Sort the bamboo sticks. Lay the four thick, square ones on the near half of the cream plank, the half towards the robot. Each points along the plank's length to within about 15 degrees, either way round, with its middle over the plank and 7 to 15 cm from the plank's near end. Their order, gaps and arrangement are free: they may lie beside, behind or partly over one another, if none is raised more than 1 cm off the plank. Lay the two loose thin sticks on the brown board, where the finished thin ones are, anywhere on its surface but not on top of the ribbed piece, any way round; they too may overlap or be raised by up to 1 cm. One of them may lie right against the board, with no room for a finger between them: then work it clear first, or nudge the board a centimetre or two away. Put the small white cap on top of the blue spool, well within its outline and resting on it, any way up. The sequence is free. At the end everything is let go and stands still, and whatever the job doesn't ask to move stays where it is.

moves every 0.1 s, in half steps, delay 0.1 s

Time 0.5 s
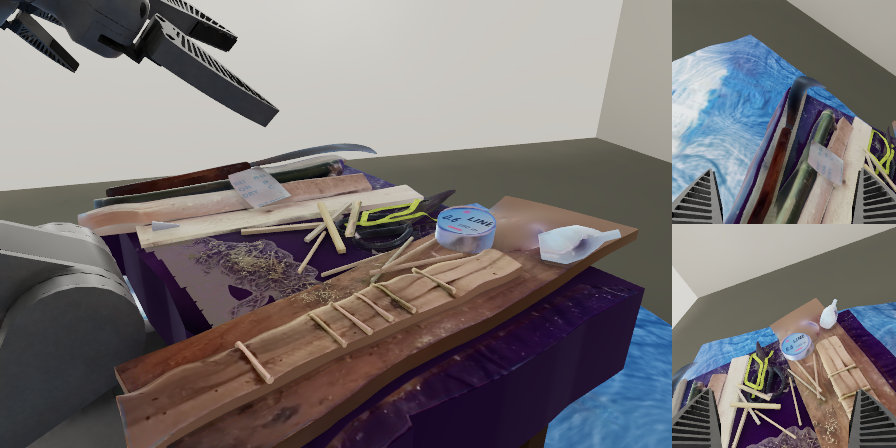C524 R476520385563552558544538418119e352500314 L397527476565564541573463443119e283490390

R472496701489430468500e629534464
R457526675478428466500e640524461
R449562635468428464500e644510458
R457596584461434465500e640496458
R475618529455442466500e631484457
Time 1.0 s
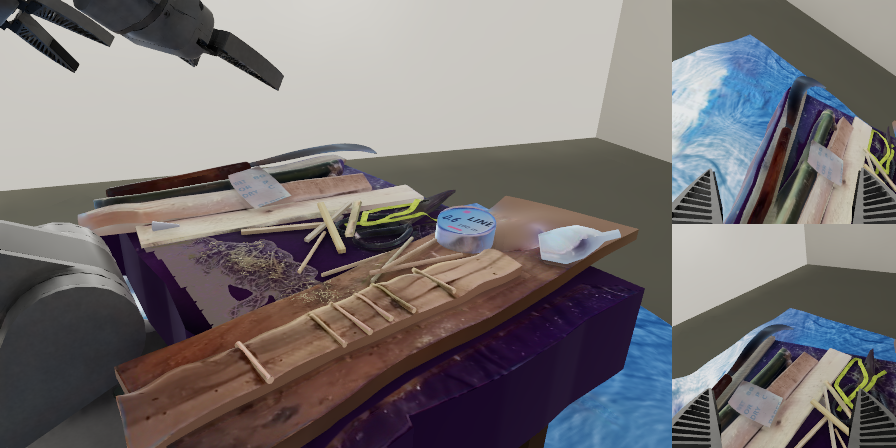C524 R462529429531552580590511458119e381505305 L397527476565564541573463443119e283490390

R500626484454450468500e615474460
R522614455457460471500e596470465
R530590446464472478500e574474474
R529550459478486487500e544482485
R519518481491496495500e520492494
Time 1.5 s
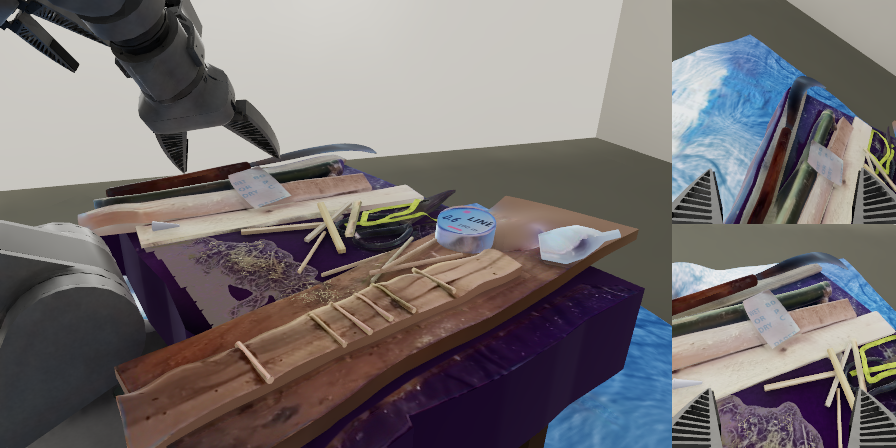C524 R460556425516573567598482495119e404501297 L397527476565564541573463443119e283490390

R508502495
hold
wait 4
R493502512502496501500e504500505
R474504543504488505500e515502518
R446506582508476507500e526504539
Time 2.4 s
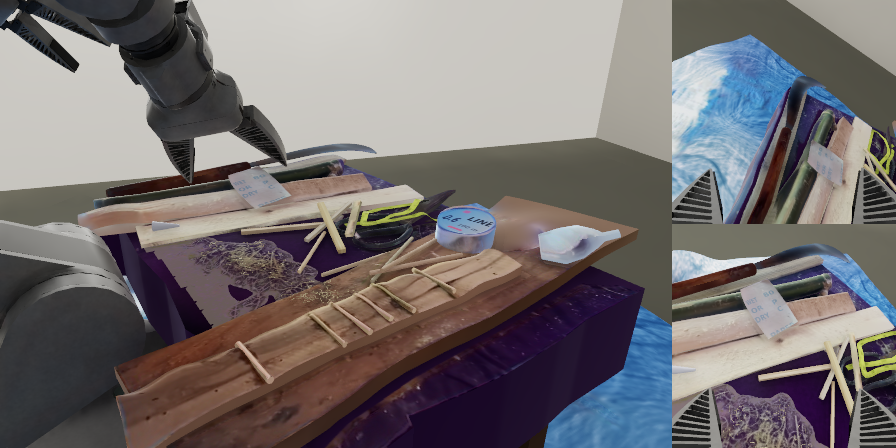C524 R461558425515574566598481498119e407500298 L397527476565564541573463443119e283490390

R424500615513464510500e538504558
R403494633513454510500e549500574
R389492634512444507500e559492587
R381492620511438504500e567482594
R388498589507434500500e572470597
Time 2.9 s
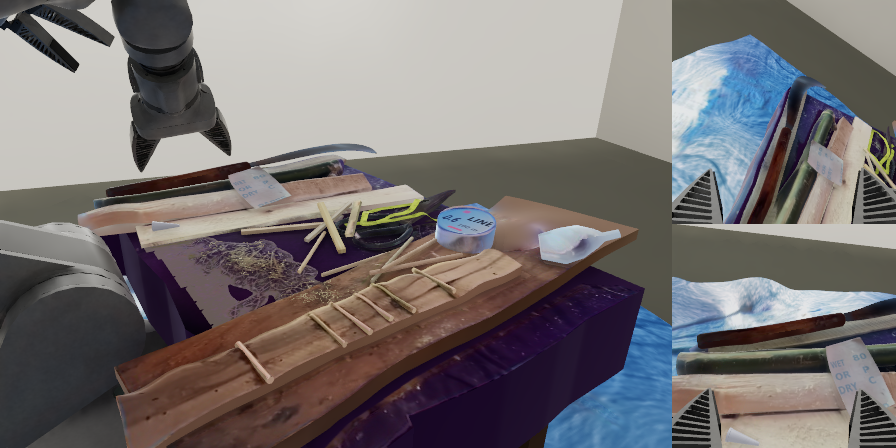C524 R437562449485569570595490531119e416500311 L397527476565564541573463443119e283490390

R405506553500430493500e574458598
R438514518495430485500e572448597
R475522487491436480500e568440588
R514526462487442478500e561436577
R547520449486450477500e553436567
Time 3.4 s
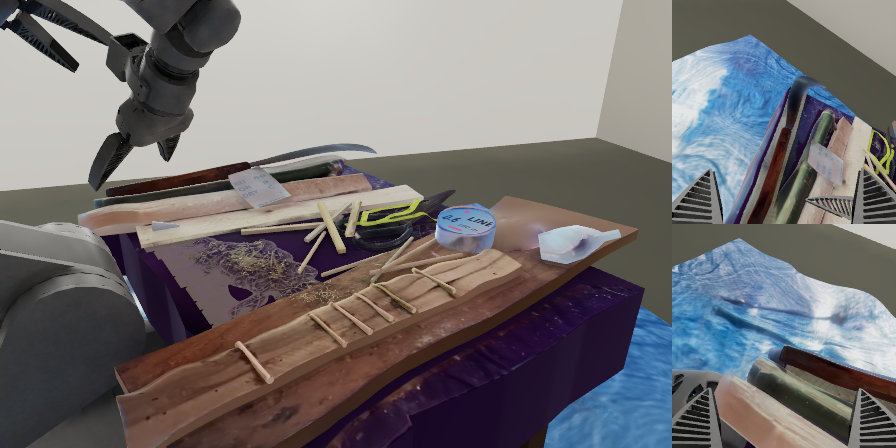C524 R412570453450575543555490583119e433489334 L397527476565564541573463443119e283490390

R565510450486460477500e542442554
R563504458488470481500e532454540
R544498477493482489500e518470525
R519496495498494496500e507486511
R502496501
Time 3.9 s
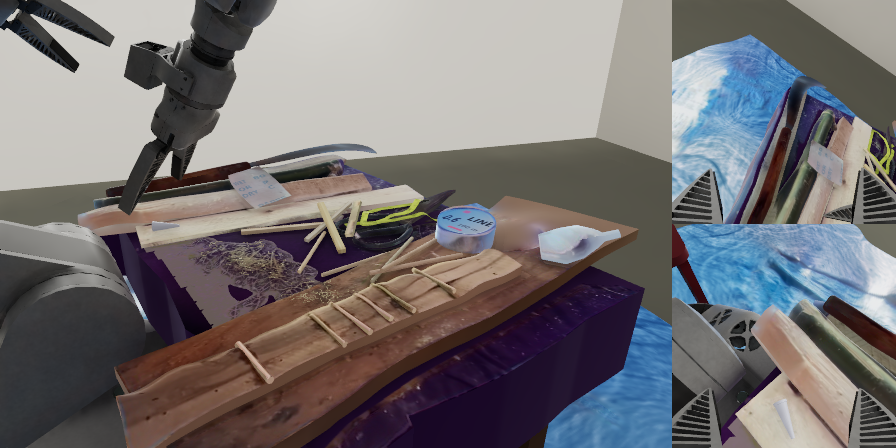C524 R424574442452585521530493595119e442478344 L397527476565564541573463443119e283490390

R496500500
hold
hold
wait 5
R500510500500500500460
R500520500500500500460
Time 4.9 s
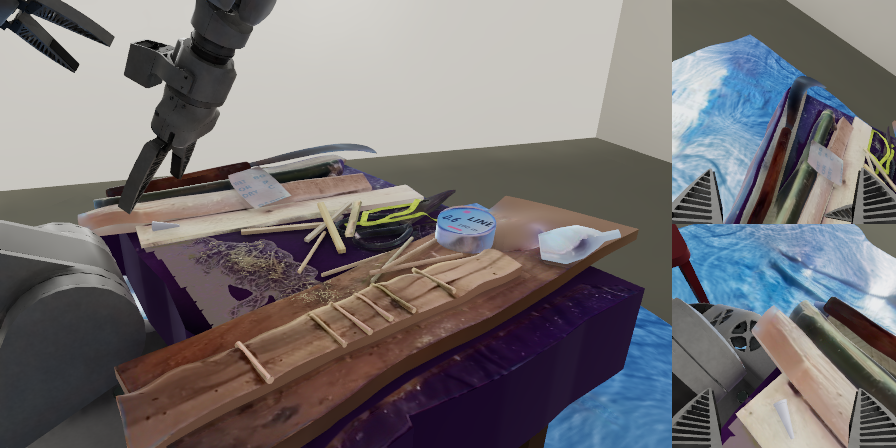C524 R423574442452585521530494595110e442477345 L397527476565564541573463443119e283490390

R497524501500498500460
R497524501500498500460
R498524499501498498465e499496509
R498526499501498498489e500496507
R504516505
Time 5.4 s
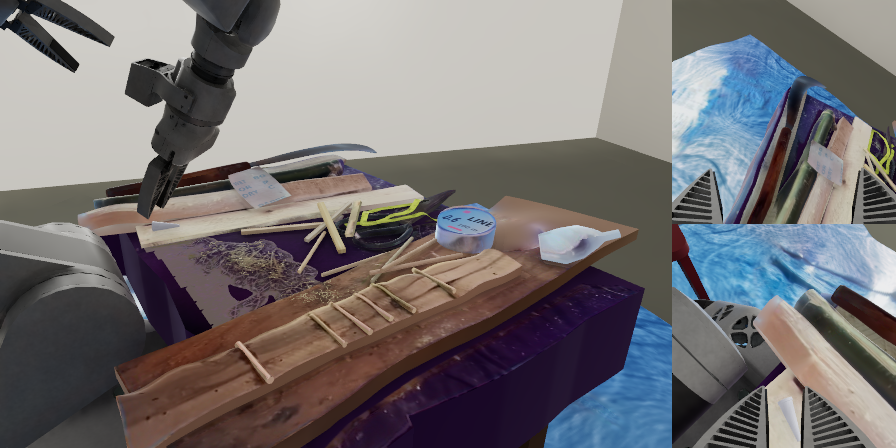C524 R423580441452586520530494595031e440478347 L397527476565564541573463443119e283490390

R501516505
R499512502
R496514500
R497516501
R498516499
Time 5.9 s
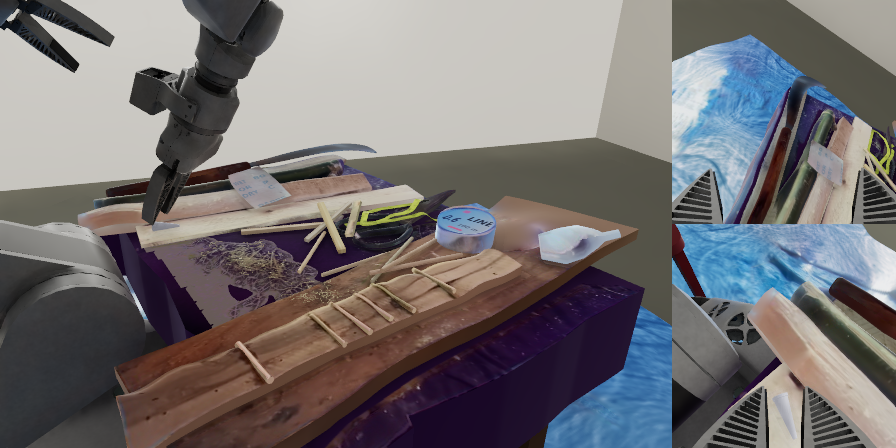C524 R424583442452585521530493595031e439479349 L397527476565564541573463443119e283490390

R498514499
R499514497
R498512496e502496504
R498508496e503494502
R503498507
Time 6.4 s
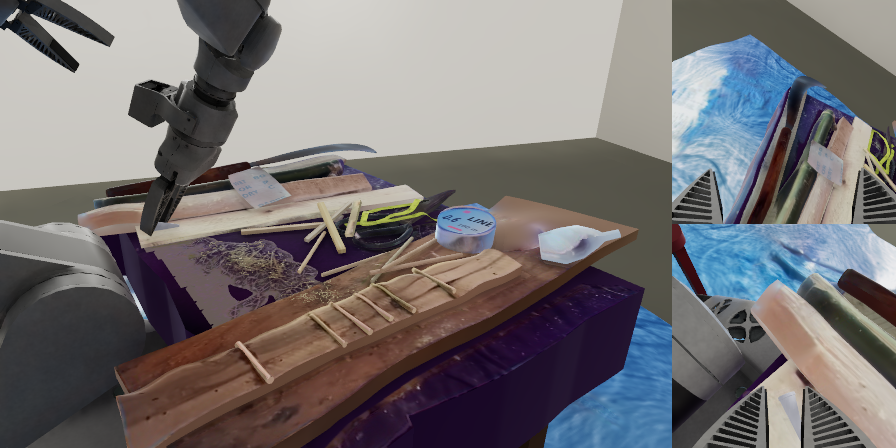C524 R423587441452586520530494595031e437480351 L397527476565564541573463443119e283490390

R502500504
R501500503500500500476
R499500502500500500476
R499498502500500500491
hold
